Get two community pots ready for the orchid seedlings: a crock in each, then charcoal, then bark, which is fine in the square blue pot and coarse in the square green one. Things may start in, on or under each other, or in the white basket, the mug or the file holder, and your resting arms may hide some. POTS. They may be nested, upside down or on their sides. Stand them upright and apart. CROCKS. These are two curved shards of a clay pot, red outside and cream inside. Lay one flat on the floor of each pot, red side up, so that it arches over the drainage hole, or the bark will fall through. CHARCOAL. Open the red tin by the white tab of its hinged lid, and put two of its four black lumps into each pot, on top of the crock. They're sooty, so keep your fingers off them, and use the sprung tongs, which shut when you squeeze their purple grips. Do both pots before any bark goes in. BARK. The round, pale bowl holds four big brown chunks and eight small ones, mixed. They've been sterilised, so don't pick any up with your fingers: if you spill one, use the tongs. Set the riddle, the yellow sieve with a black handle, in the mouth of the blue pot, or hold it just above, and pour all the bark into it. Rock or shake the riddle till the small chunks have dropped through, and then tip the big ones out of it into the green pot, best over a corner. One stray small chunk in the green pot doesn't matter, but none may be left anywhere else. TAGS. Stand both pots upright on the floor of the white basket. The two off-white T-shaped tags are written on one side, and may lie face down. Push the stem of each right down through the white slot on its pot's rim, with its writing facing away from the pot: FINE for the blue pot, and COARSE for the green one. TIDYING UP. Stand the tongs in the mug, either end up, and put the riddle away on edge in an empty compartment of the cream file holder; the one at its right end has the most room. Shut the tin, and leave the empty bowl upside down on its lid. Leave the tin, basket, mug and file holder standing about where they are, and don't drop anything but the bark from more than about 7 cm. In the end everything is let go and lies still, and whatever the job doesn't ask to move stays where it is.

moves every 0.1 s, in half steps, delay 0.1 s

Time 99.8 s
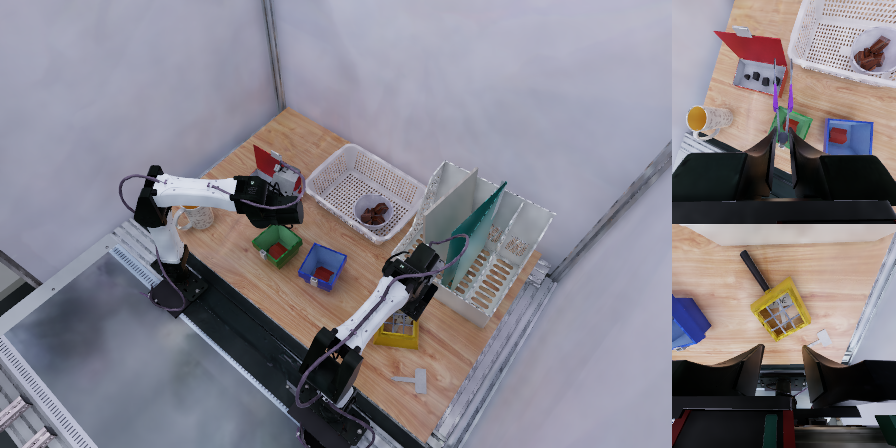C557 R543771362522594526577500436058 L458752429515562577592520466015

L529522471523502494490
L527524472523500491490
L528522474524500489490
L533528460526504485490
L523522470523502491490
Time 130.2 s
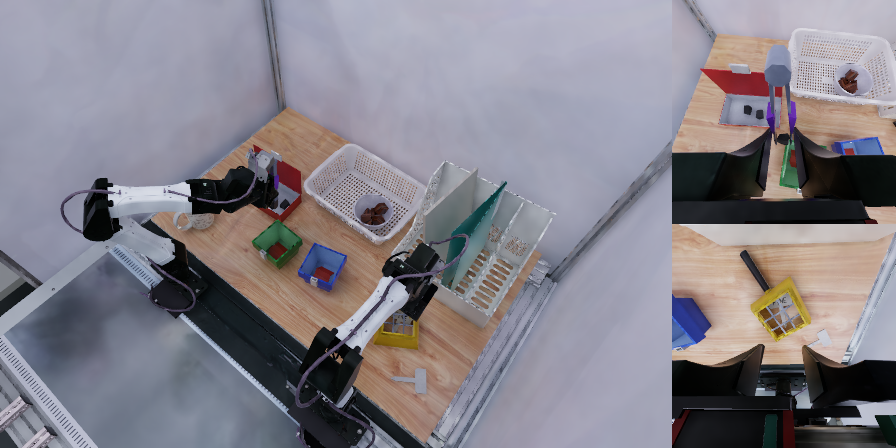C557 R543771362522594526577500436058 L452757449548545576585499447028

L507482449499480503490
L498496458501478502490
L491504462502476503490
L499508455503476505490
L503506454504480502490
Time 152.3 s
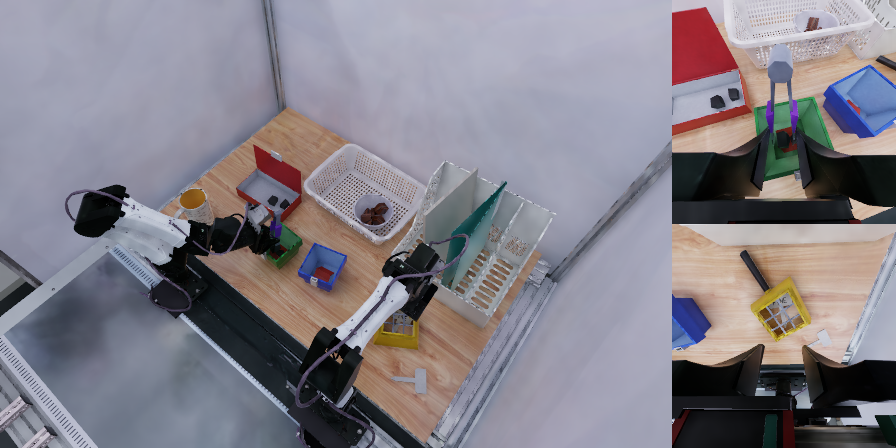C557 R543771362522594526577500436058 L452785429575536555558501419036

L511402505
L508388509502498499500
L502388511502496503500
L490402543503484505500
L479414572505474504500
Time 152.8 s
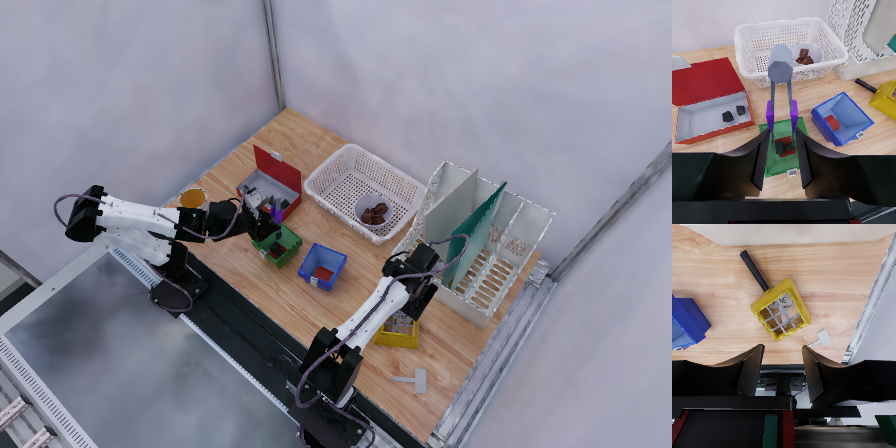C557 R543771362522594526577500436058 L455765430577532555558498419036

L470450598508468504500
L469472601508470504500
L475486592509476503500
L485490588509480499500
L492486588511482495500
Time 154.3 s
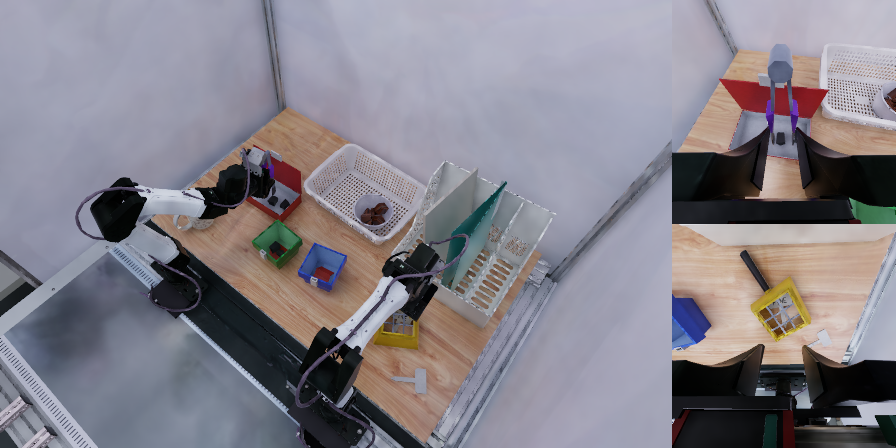C557 R543771362522594526577500436058 L444771474545528585588501453036

L497510514513496494500
L497510509511496495500
L495508511509494496500
L495508511508494497500
L494508509508494497500
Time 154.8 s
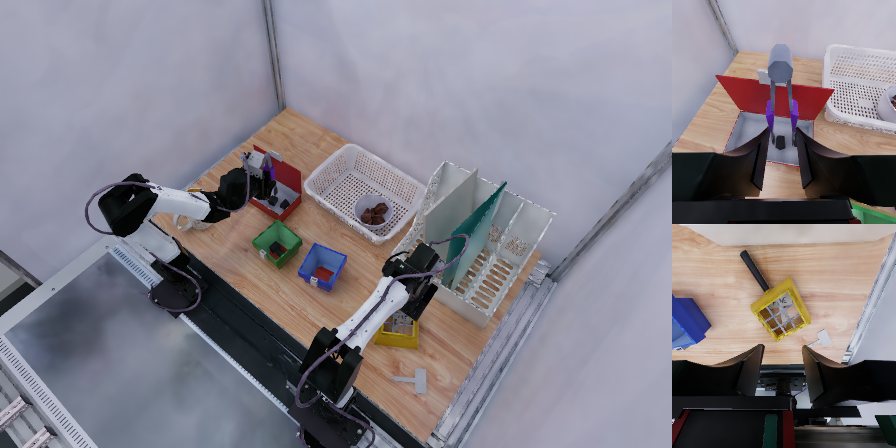C557 R543771362522594526577500436058 L445775476545525586589500454036

L491512508508494497500
L490510507507494500500
L490504507507496500500
L492496506506496498500
L492494506506496498500
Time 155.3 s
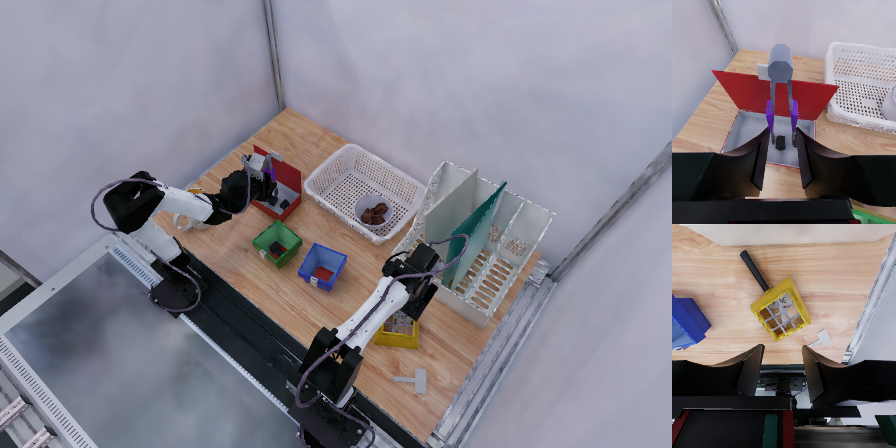C557 R543771362522594526577500436058 L445777476544524586589500455036

L492496506507496500500
L492496506506496501500
L493498504506496501500
L495498503
L497500502
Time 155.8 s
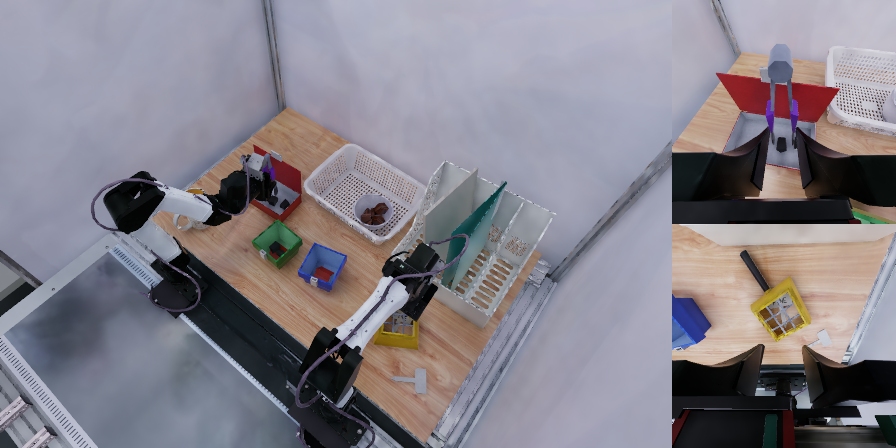C557 R543771362522594526577500436058 L444776477543522587590500456036

hold
hold
hold
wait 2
L499518498
L499534498
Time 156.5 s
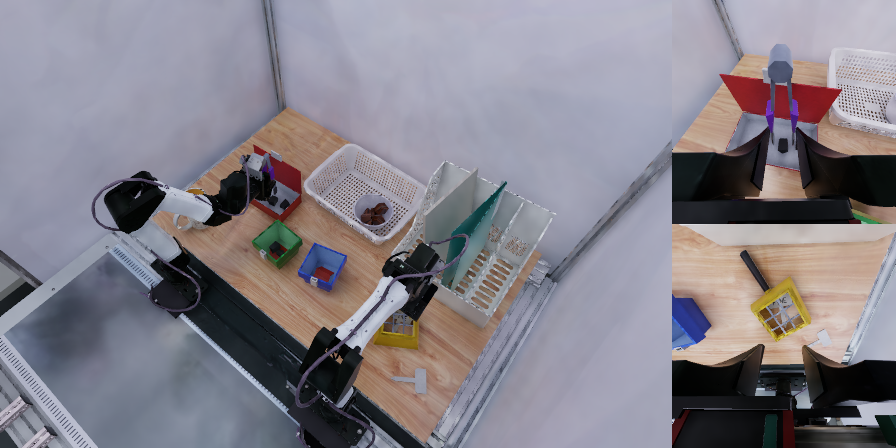C557 R543771362522594526577500436058 L444776477542521588590501457036

L499548498
L502546499
L504520502503502493500
L507506503504502492500
L508500504506500491500
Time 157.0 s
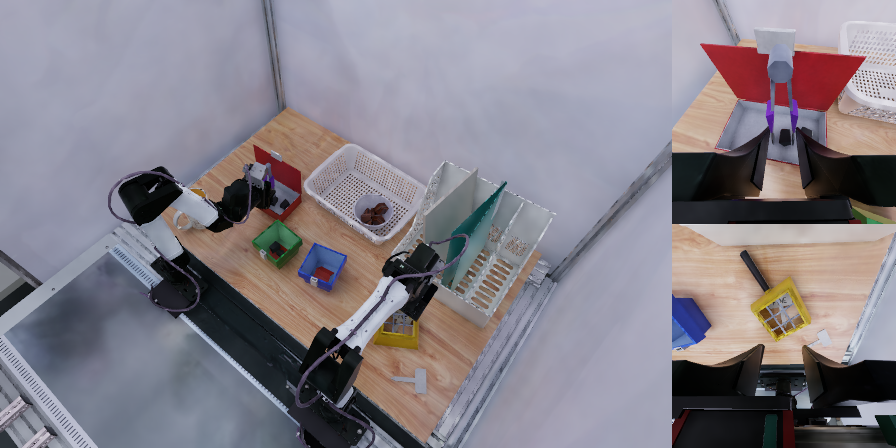C557 R543771362522594526577500436058 L443787476541525587590503456036

L508508504504502492500
L504512502
L503510501
L507502503503502493500
L507504503503502493500
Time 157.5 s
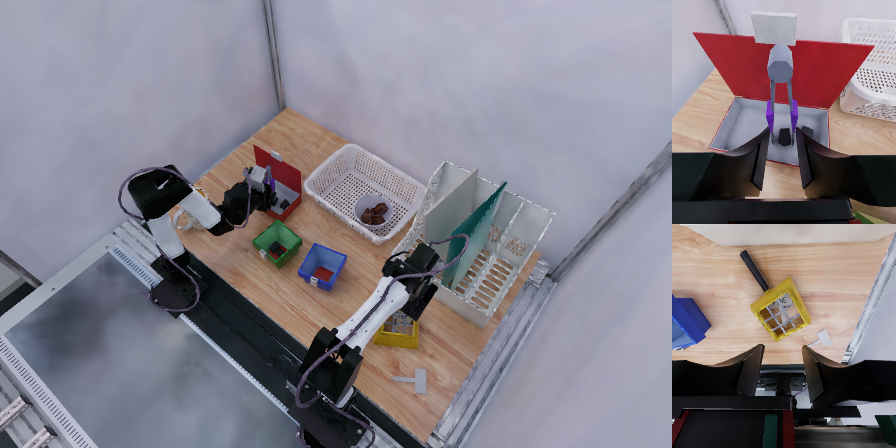C557 R543771362522594526577500436058 L443790476542524588590502456036

L506508501
L504506502
L504500502
hold
hold
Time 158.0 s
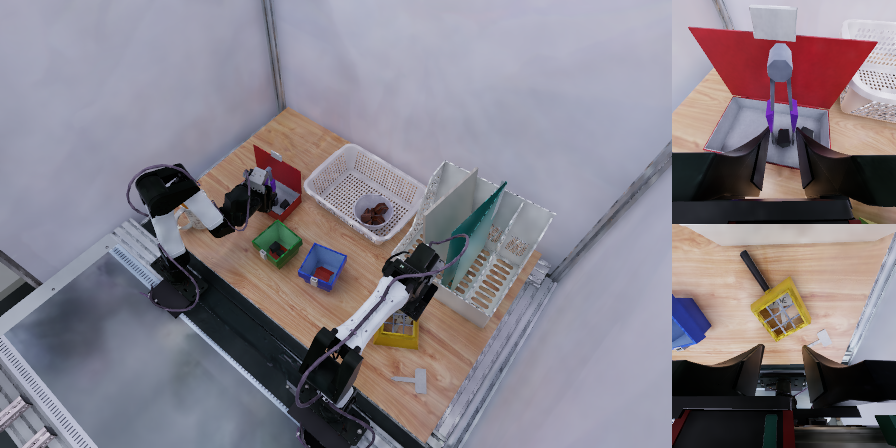C557 R543771362522594526577500436058 L443792477542522588590501457036

hold
L503500501499502498484
L504500499499502498484
L503500498499502498488
L503500498500500500492
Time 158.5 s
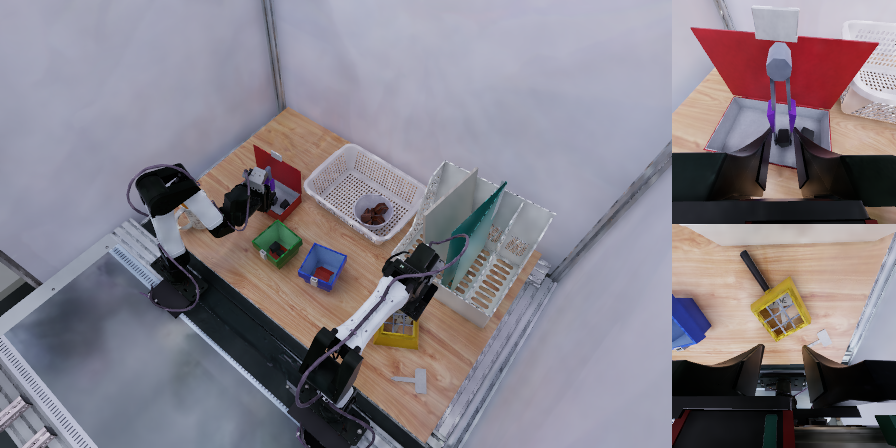C557 R543771362522594526577500436058 L443792477542522588590501457028

L503500498500500500492
L503500498500500500492
L502478499
L503456501
L503424501
L505396504
L519380492498506501490
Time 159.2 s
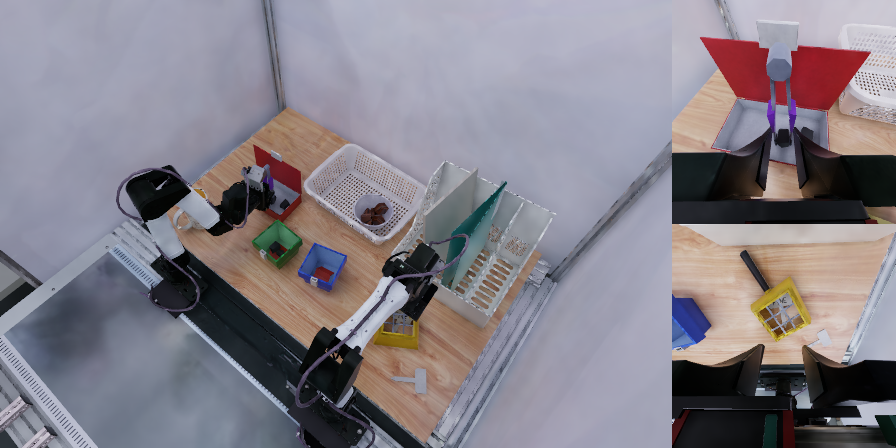C557 R543771362522594526577500436058 L442786476542522588590501457028

L529384478493512504490
L546408442487518513490
L564430413482522517490
L566458402482522520490
L551474412484514518490
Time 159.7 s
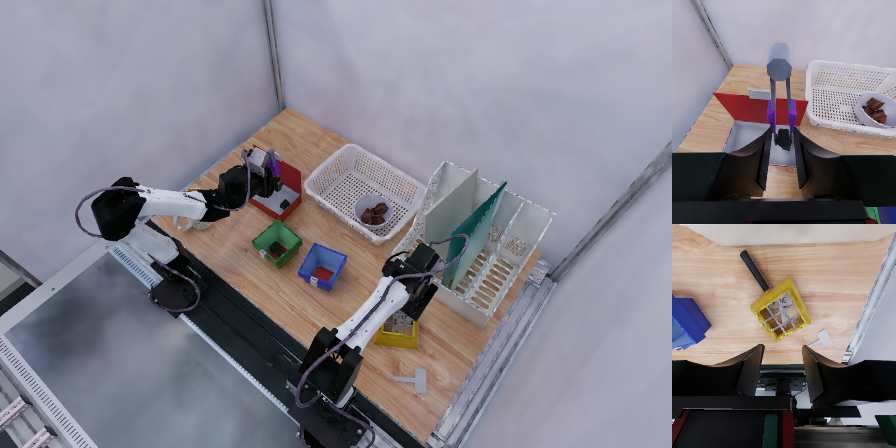C557 R543771362522594526577500436058 L452764469552521583585499447028

L534476429487506516490
L516476455492500510490
L521466457495500506490
L527464450495500506490
L541456436493504504490
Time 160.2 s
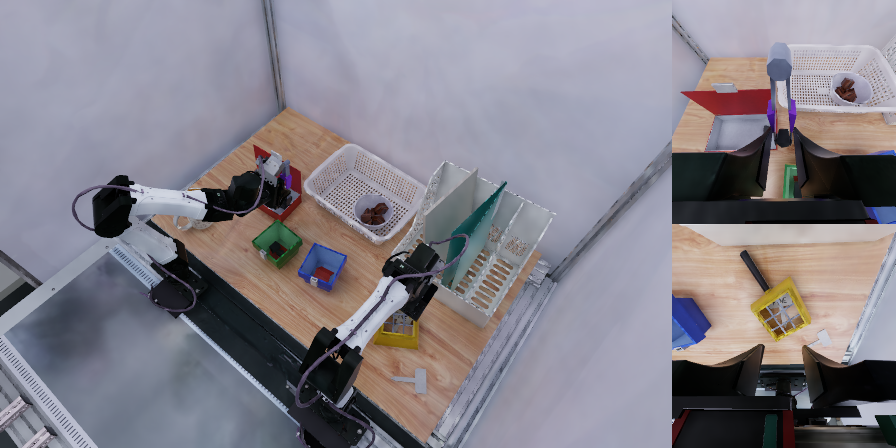C557 R543771362522594526577500436058 L461762456558531575579502439028

L532462451
L527474455496500505490
L526480453496498508490
L541474436496504508490
L532470451
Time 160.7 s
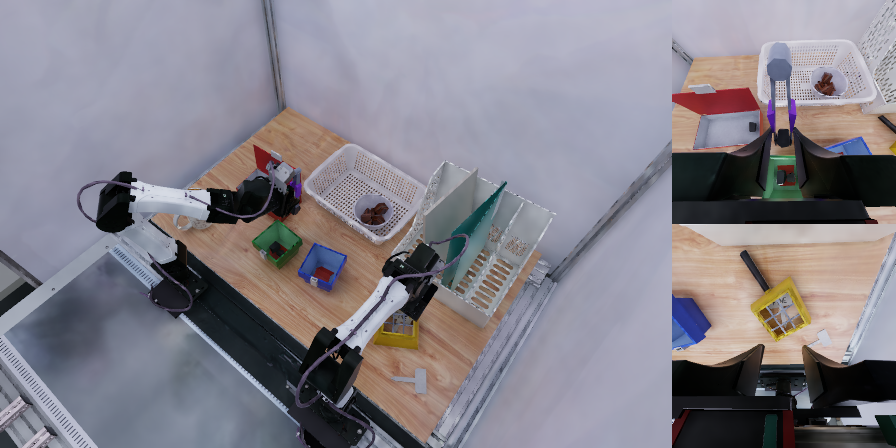C557 R543771362522594526577500436058 L469758444562536570574502433028

L527472455497500502490
L528476452498500504490
L543476435496504505490
L531476450
L528480452498502504490
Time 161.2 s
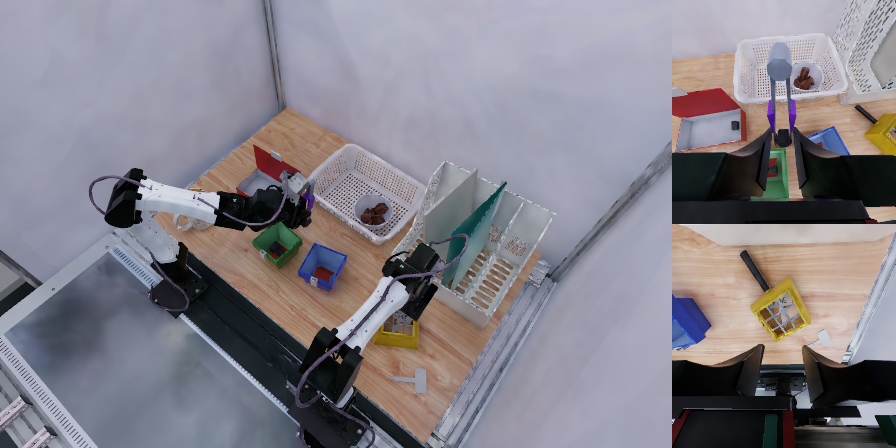C557 R543771362522594526577500436058 L479756432567540563568501427028

L528484452496500505490
L542482433496504505490
L532482447
L525496452498504504490
L520504458498504504490
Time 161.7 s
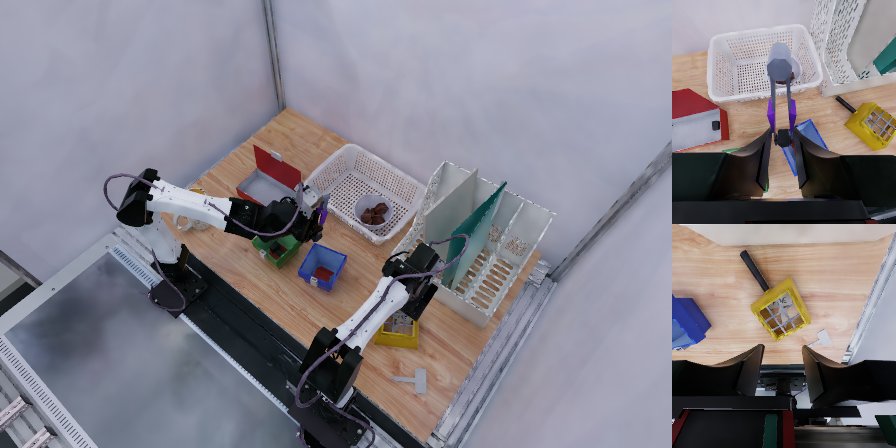C557 R543771362522594526577500436058 L487757420569544557563501422028

L528504452498506504490
L527504450497506502490
L517504464
L507504478497502499490
L504504488
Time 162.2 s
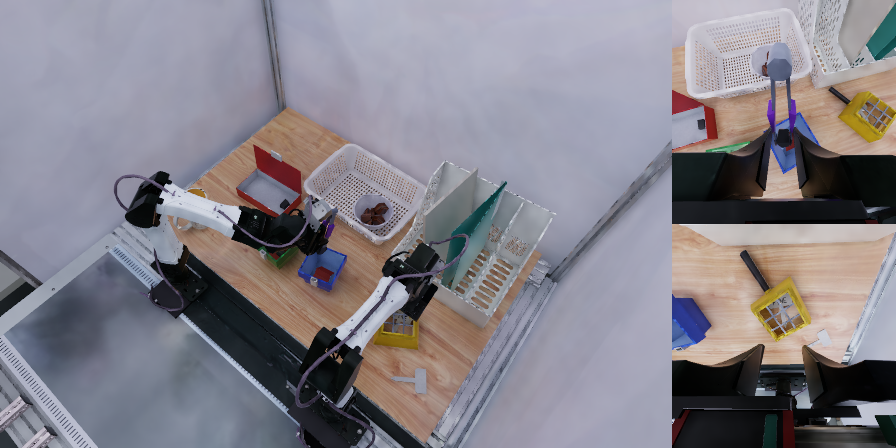C557 R543771362522594526577500436059 L490762413570548553560502420028

L502508489
L502514489
L499520488
L499522488
L498520487500502500490
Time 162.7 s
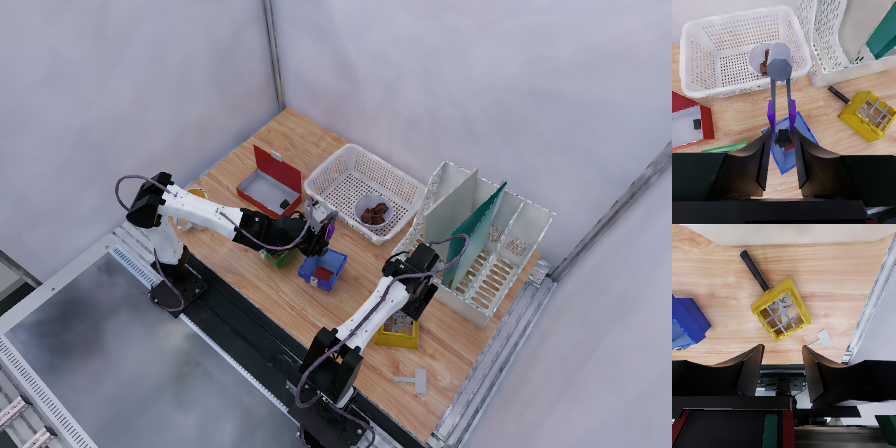C557 R543771362522594526577500436059 L491764413570548553559501420028

L499514488
L499506488
L500502490
L500500490
L499500491
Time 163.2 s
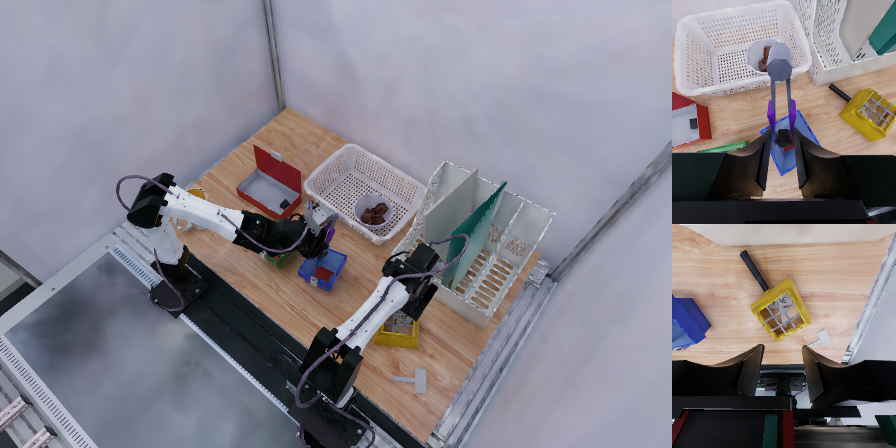C557 R543771362522594526577500436059 L491766412571548552559501419028

L498502489
L497502492
L497502495
hold
L498500504
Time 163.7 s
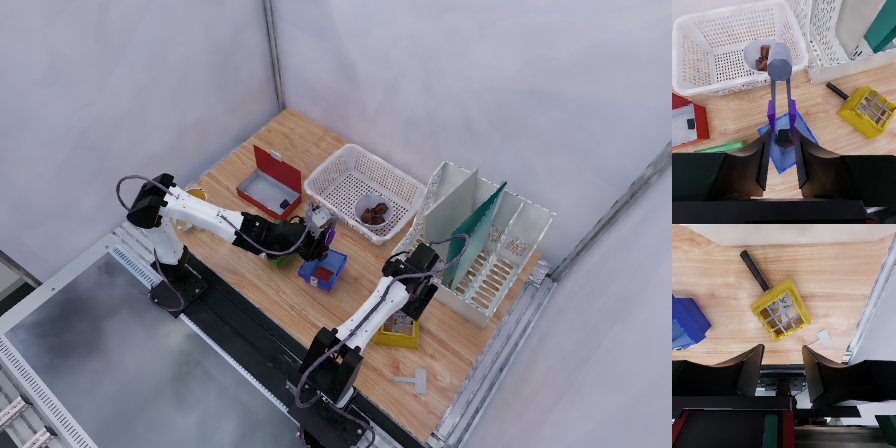C557 R543771362522594526577500436059 L491767410571548551558501418028

L498500504
L498500504
L498498504
L498498504
L499498503
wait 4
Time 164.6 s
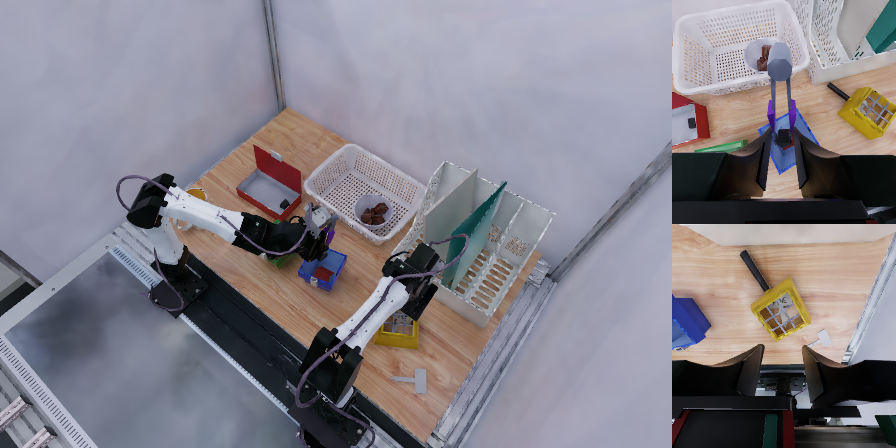C557 R543771362522594526577500436059 L491767411571548552559501419028

hold
L499514498
L498530497
L495548496
L497558495
L500556493
L503546493498500494490
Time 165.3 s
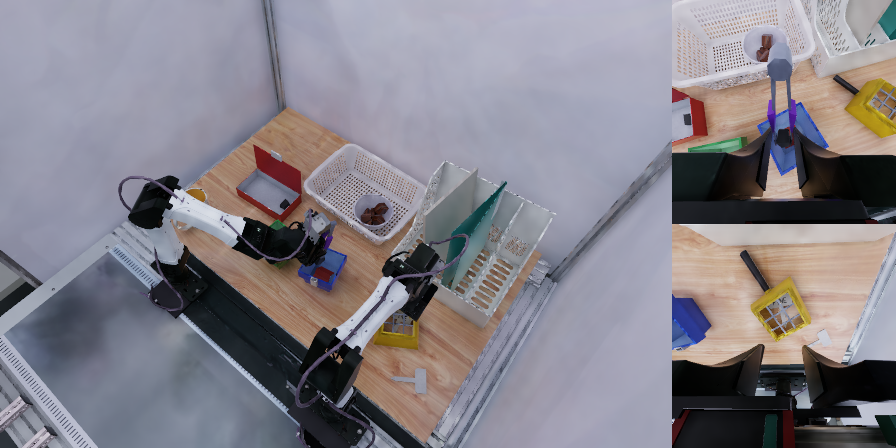C557 R543771362522594526577500436059 L489775411570549552559503419028

L505528494497500492490
L508520494497500492490
L508516494497500492490
L507520496498500494490
L502522496
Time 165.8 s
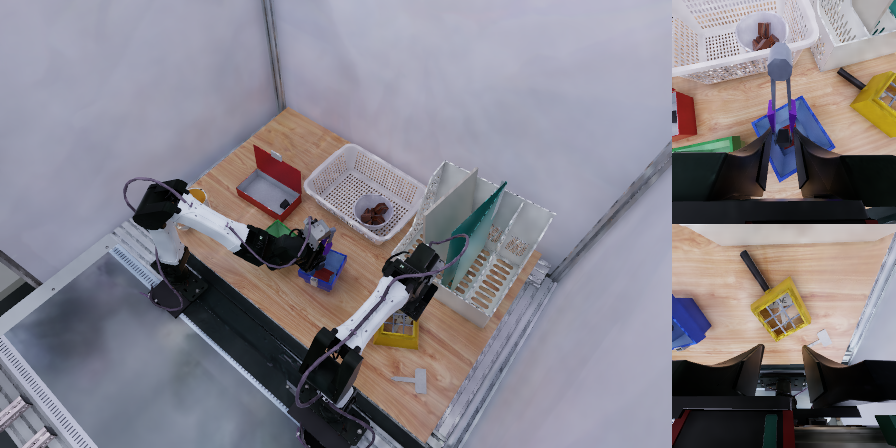C557 R543771362522594526577500436059 L489781410570549552559502419028

L502514496
L502510496
L504510495
L502516496
L501518497
